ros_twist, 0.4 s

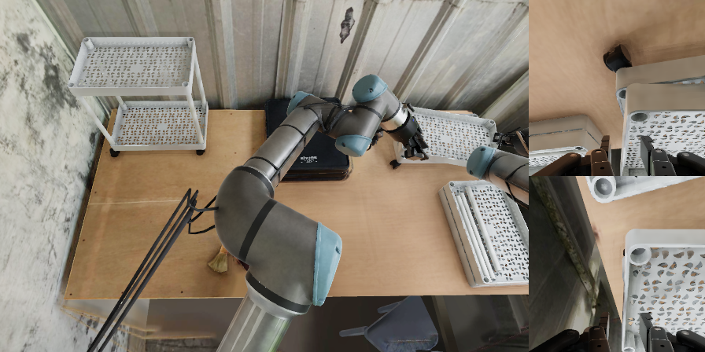R 631 -693 98, 56 -14 -81, 25 97 0, 35. L 603 -449 95, -18 -72 -67, 97 -24 0, 35. Camera 117 55 891, 47 -4 -88, -4 -100 2

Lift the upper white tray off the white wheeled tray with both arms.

right_twist: {linear: {x: -0.001, y: 0.001, z: -0.008}, angular: {x: 0.00, y: 0.00, z: 0.00}}
right_gripper: {position: 0.035}
left_twist: {linear: {x: -0.001, y: 0.000, z: -0.006}, angular: {x: 0.00, y: 0.00, z: 0.00}}
left_gripper: {position: 0.035}
